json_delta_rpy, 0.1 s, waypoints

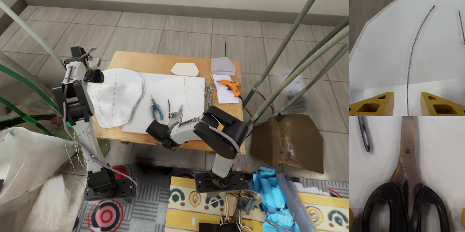R 255 -58 23, 66 -19 -73, -26 -97 1, 93. L 563 338 71, 47 -5 -88, -14 -99 -1, 22. Camera -189 -33 878, 52 -2 -85, -6 -100 -1

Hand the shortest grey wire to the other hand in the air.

{"right": {"position": {"x": 1.8, "y": 3.4, "z": 13.0}, "rotation": {"roll": 0.7, "pitch": 0.0, "yaw": 0.3}, "grip": 1.00}, "left": {"position": {"x": 0.2, "y": 0.0, "z": 0.1}, "rotation": {"roll": 0.1, "pitch": 0.4, "yaw": 0.2}, "grip": 0.24}}
